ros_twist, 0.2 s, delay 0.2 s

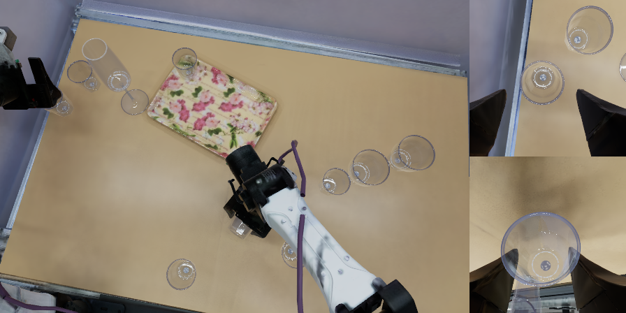R 263 -33 26, -8 3 -100, -47 -88 1, 58. L 470 489 119, 68 12 -73, 17 -99 0, 82. Camera 234 -11 757, 24 4 -97, 16 -99 0

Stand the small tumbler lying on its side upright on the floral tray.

right_twist: {linear: {x: 0.022, y: 0.009, z: 0.171}, angular: {x: -0.01, y: -0.30, z: 0.17}}
right_gripper: {position: 0.040}
left_twist: {linear: {x: 0.000, y: 0.000, z: 0.000}, angular: {x: 0.00, y: 0.00, z: 0.00}}
left_gripper: {position: 0.083}
